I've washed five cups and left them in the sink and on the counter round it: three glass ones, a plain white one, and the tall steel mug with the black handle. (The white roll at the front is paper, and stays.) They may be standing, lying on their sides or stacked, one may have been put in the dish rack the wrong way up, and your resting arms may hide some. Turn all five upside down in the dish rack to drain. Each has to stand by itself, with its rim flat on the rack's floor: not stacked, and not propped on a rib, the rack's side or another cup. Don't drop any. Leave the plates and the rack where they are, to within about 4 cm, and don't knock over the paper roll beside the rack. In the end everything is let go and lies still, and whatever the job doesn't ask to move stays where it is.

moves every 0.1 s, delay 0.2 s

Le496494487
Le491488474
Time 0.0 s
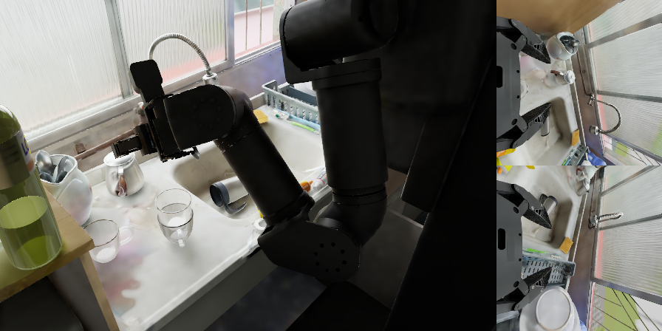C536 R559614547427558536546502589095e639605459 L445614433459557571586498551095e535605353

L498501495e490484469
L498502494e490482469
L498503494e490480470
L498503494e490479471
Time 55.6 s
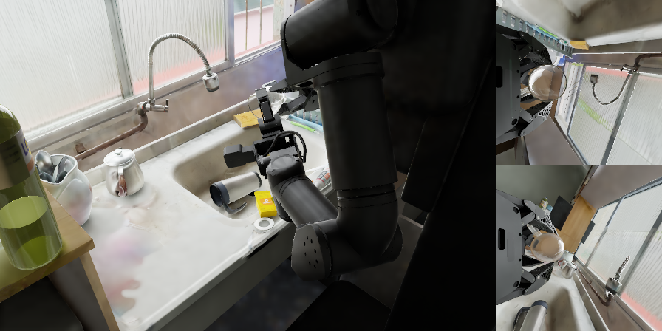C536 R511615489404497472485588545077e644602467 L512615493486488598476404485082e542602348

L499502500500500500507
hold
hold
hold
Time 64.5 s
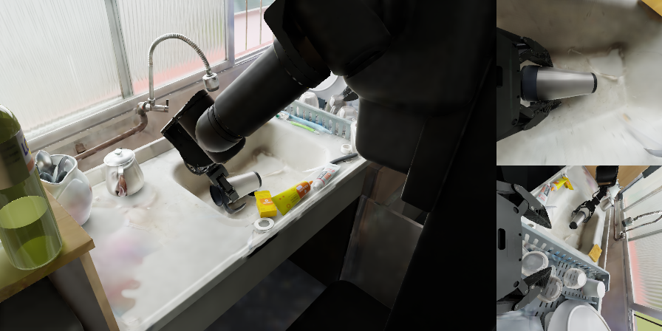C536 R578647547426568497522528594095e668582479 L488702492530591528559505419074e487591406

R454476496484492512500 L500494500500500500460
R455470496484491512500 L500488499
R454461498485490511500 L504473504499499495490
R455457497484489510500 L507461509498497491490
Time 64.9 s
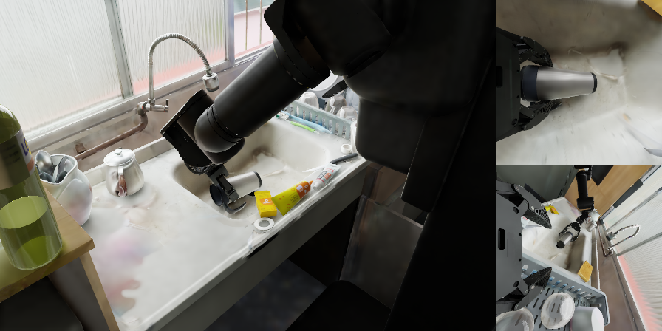C536 R559640542416548473504554584095e657587493 L488701491529592527559505419074e486591406

R456455499485489510500 L507450518497494485490
R457456499486490510500 L511447521495493480490
R463462499488491509500 L510446524494492479490
R469468499490493507500 L511446524494492478490
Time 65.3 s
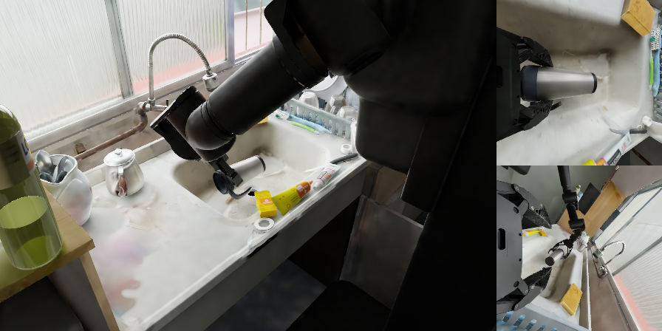C536 R543625539417526451483572567095e643587507 L493687493545586523562488423074e482587405

R479479500494496504500 L512446523494492478490
R486486500497497503500 L514447521494492478490
R494493500498498502500 L519448520496493478490
R497497500 L524449518497493478490
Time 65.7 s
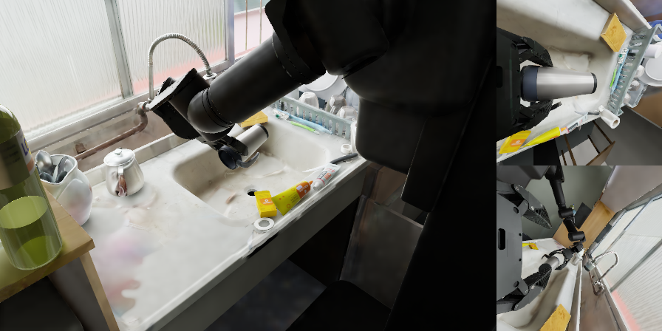C536 R532614538420513441471578556095e631586515 L500666500569570520562459433074e482583414

L531450515498493477490
L537450513499493477490
L537457510500494479490
L533463507501495481490
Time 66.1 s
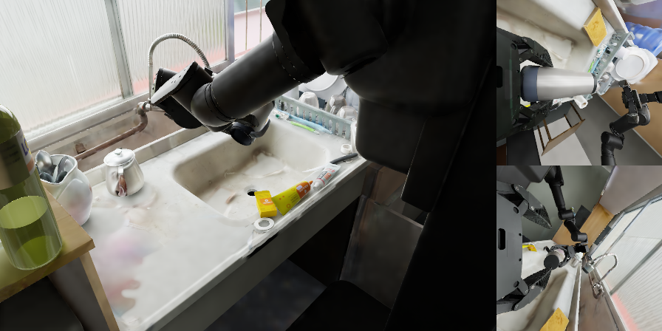C536 R531613538421511440470578554095e630586516 L512645506586545526551436442074e484582418

L522474504500497487490
L514483503500498492490
L506490503501499496490
L503495501
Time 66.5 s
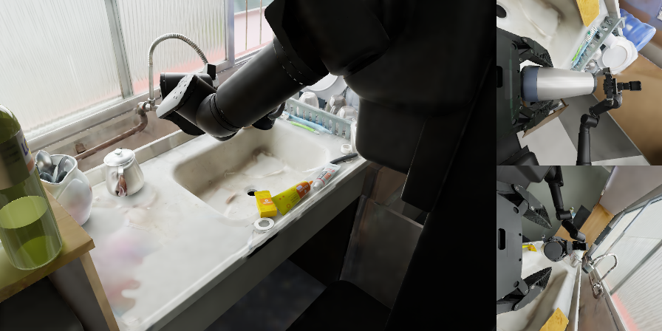C536 R531613538421511440470578554095e629586516 L523633508592525531538425446074e485585415

L501497501
L500497501
L500497501
L500497501
L500498501
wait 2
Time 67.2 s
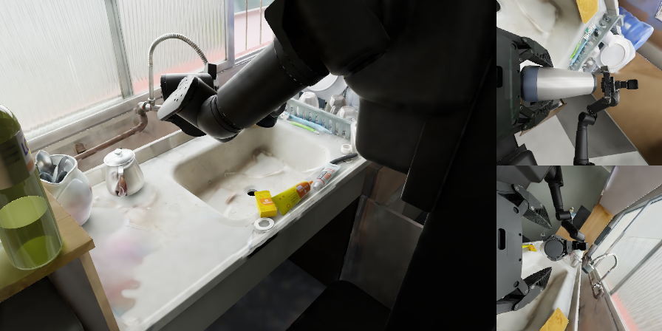C536 R531613538421511440470578554095e629586516 L525632509592522532537425446074e486586415

hold
R496503494
R492505488
R487509478
R483512472
R482513468
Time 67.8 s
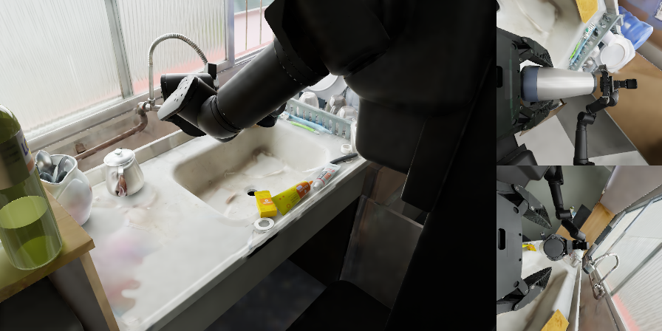C536 R529614535421511440470578555095e629588514 L525632509592522531537425445074e486586415

R482512468
R484510472
R486509475
R490507482
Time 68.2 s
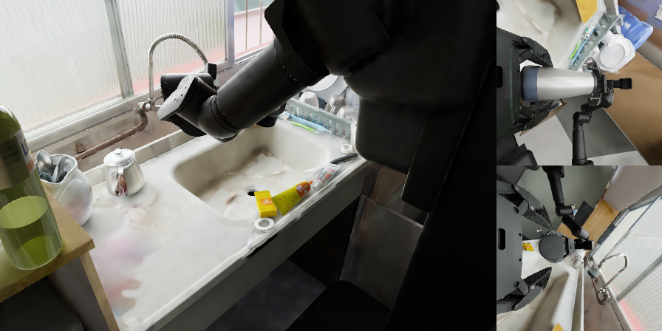C536 R521620524421511440470578555095e627593508 L525632509592522532537425445074e486586415

R494504488
R498502495500500500460
R500501498500500500460
R500501499500500499460
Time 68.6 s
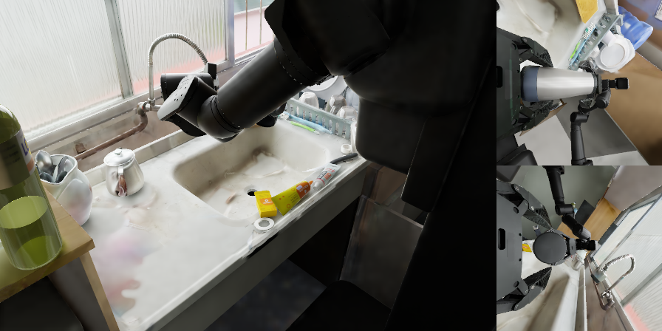C536 R517622518421511440469578554093e626596504 L525632509592522532537425445074e486586415

R500500499500500500460
R500500499500500500460
R500500499500500500460
R500500499500500500460
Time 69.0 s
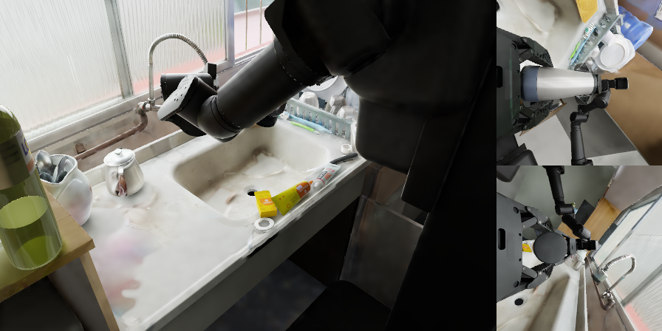C536 R517622518421511440470578554066e626596504 L524631509592522531537425445074e486586415

hold
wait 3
L500500500500500500521
L500500500500500500521
L500500500500500500519
